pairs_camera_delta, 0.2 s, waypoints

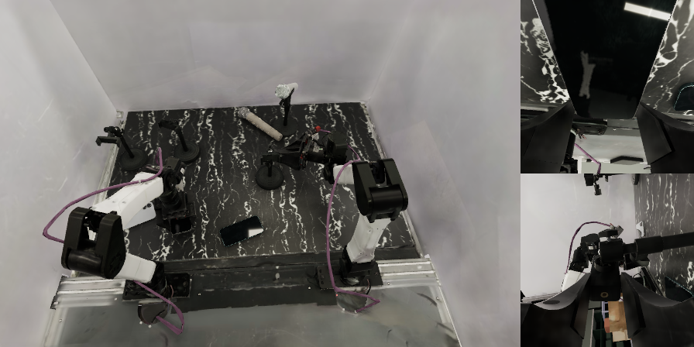R 70 -65 926, -95 -22 24, 4 67 75, 36. L -267 170 916, 0 54 84, 97 -20 13, 71. Camera 928, 0 -53 -85

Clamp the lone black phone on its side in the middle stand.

R: position x=+0 y=+0 z=+0 grip=-36 | L: position x=+10 y=-10 z=+0 rotation rx=+4.6 ry=+0.4 rz=-0.4 grip=-41
